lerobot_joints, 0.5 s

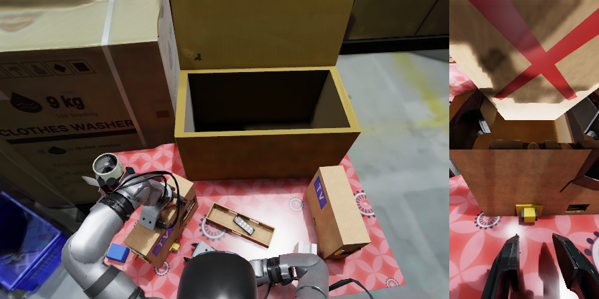R joints -51 -26 91 -9 51 2 -29, 202 110 27, 42 81 -42, 89 -46 0, 38. L joints -135 65 -129 4 56 -53 1, 326 154 158, 33 -17 -93, 47 89 0, 72. Camera 3 0 899, 55 1 -83, 0 -100 0
{"right_j1.pos": -51.5, "right_j2.pos": -26.1, "right_j3.pos": 90.8, "right_j4.pos": -8.7, "right_j5.pos": 51.4, "right_j6.pos": 1.7, "right_j7.pos": -28.6, "right_grip.pos": 48, "left_j1.pos": -135.4, "left_j2.pos": 65.4, "left_j3.pos": -129.0, "left_j4.pos": 4.1, "left_j5.pos": 55.6, "left_j6.pos": -52.6, "left_j7.pos": 1.4, "left_grip.pos": 90}

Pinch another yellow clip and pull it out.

{"right_j1.pos": -50.9, "right_j2.pos": -22.9, "right_j3.pos": 89.9, "right_j4.pos": -6.6, "right_j5.pos": 51.1, "right_j6.pos": 1.2, "right_j7.pos": -29.8, "right_grip.pos": 48, "left_j1.pos": -135.4, "left_j2.pos": 65.4, "left_j3.pos": -129.0, "left_j4.pos": 4.1, "left_j5.pos": 55.6, "left_j6.pos": -52.6, "left_j7.pos": 1.4, "left_grip.pos": 39}
